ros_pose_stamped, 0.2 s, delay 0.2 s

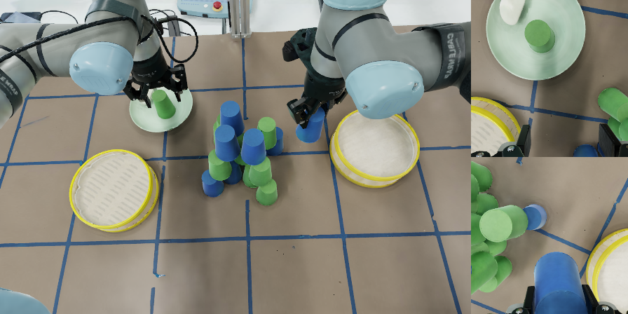R 532 -154 232, -1 -1 -100, 44 -90 0, 48. L 612 188 210, 1 0 -100, 18 -98 0, 68. Camera 188 -5 813, 40 4 -91, -2 -100 -5
right_pose: {position: {x: 0.5322, y: -0.1545, z: 0.2316}, orientation: {x: 0.975, y: 0.224, z: -0.005, w: 0.002}}
right_gripper: {position: 0.0476}
left_pose: {position: {x: 0.6117, y: 0.1881, z: 0.2096}, orientation: {x: -0.996, y: -0.092, z: -0.003, w: 0.002}}
left_gripper: {position: 0.0678}

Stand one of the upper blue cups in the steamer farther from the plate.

right_pose: {position: {x: 0.5212, y: -0.2701, z: 0.1834}, orientation: {x: 0.998, y: 0.055, z: -0.001, w: 0.002}}
right_gripper: {position: 0.0077}
left_pose: {position: {x: 0.5120, y: 0.0844, z: 0.2959}, orientation: {x: -0.968, y: -0.252, z: -0.003, w: 0.000}}
left_gripper: {position: 0.0681}
